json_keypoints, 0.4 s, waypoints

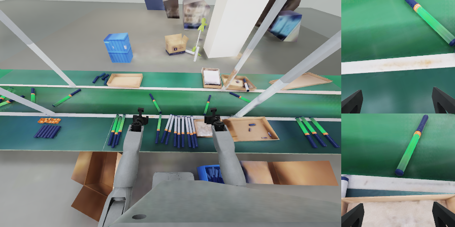R 594 -303 179, 78 -11 -62, -1 -99 16, 76. L 586 298 175, 77 9 -63, -2 -99 -17, 75. Base. Head 0 57. Camera 158 59 902, 54 -1 -84, 0 -100 2
{"right": {"points": [500.7, -289.9, 252.8, 594.7, -255.4, 171.1, 594.0, -350.0, 186.6]}, "left": {"points": [494.0, 286.7, 251.0, 585.5, 251.1, 167.2, 587.3, 344.9, 183.4]}, "base": [0.0, 0.0, 0.000], "head": [0.004, 0.993]}

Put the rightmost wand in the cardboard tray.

{"right": {"points": [411.7, -226.0, 214.9, 483.5, -203.8, 117.9, 484.7, -254.9, 120.6]}, "left": {"points": [471.5, 192.5, 201.1, 535.6, 166.1, 99.9, 538.5, 217.0, 101.3]}, "base": [0.0, -0.2, 0.000]}
